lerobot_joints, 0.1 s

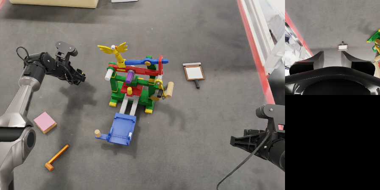R joints -2 60 -52 0 48 0, 278 -314 231, 61 -1 -79, 4 100 1, 33. L joints 0 145 -132 -14 56 30, 606 252 68, 48 -20 -85, 42 91 2, 60. Camera 22 -23 795, 56 0 -83, 1 -100 0
{"right_j1.pos": -2.0, "right_j2.pos": 59.8, "right_j3.pos": -51.9, "right_j4.pos": -0.5, "right_j5.pos": 48.0, "right_j6.pos": 0.4, "right_grip.pos": 39, "left_j1.pos": -0.4, "left_j2.pos": 145.4, "left_j3.pos": -132.1, "left_j4.pos": -14.4, "left_j5.pos": 55.6, "left_j6.pos": 29.5, "left_grip.pos": 69}

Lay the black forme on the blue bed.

{"right_j1.pos": -2.0, "right_j2.pos": 59.8, "right_j3.pos": -51.9, "right_j4.pos": -0.5, "right_j5.pos": 48.0, "right_j6.pos": 0.4, "right_grip.pos": 39, "left_j1.pos": -4.6, "left_j2.pos": 136.6, "left_j3.pos": -120.1, "left_j4.pos": -10.6, "left_j5.pos": 51.7, "left_j6.pos": 22.1, "left_grip.pos": 22}
